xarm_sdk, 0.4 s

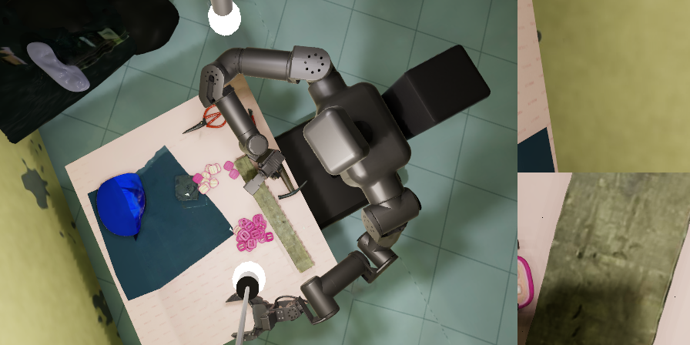R 220 -77 12, 0 1 -100, 37 -93 0, 37. L 591 328 201, 93 -27 -24, -28 -96 0, 108. Camera 340 80 1512, -6 -11 -99, -90 44 0
right.set_servo_cartesian([220.0, -77.5, 11.6, -179.8, -0.3, 22.0])
right.set_gripper_position(295)
left.set_servo_cartesian([590.6, 328.3, 200.9, 179.7, -76.4, -15.8])
left.set_gripper_position(850)

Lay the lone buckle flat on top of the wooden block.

right.set_servo_cartesian([221.7, -73.2, 79.9, -180.1, -0.1, 20.9])
right.set_gripper_position(172)
